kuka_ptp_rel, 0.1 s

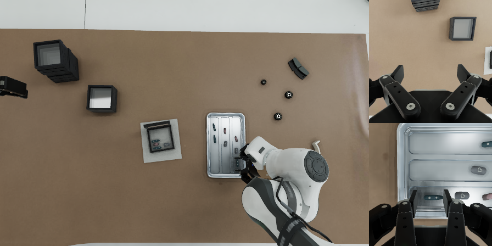R joints 21 -2 0 -149 31 151 -95, 409 -212 24, -1 28 -96, 100 0 -1, 40. L joints 1 0 -3 -97 -1 101 1, 581 421 315, 3 -1 -100, 0 -100 1, 88. Camera 427 7 886, 15 -3 -99, 0 -100 3

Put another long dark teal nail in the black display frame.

R: PTP_REL {A1 0.02, A2 0.06, A3 -0.04, A4 0.03, A5 0.01, A6 0.02, A7 -0.03}
R: GRIP(39.7)
